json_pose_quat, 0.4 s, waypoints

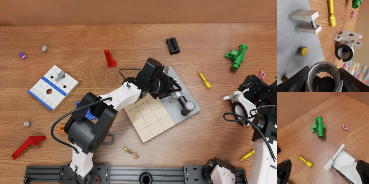R 286 -384 260, 74 -33 -58, -54 -82 -22, 94. L 333 -128 97, 4 -84 -55, 9 -54 84, 41. Camera 25 33 888, 36 0 -93, 0 -100 0
{"right": {"position": [0.286, -0.384, 0.260], "rotation": [0.036, 0.837, -0.302, 0.455], "gripper": 0.094}, "left": {"position": [0.333, -0.128, 0.097], "rotation": [0.477, 0.878, 0.048, -0.004], "gripper": 0.041}}

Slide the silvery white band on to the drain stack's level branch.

{"right": {"rotation": [0.036, 0.837, -0.302, 0.456]}, "left": {"position": [0.336, -0.128, 0.102], "rotation": [0.482, 0.875, 0.044, -0.004], "gripper": 0.000}}
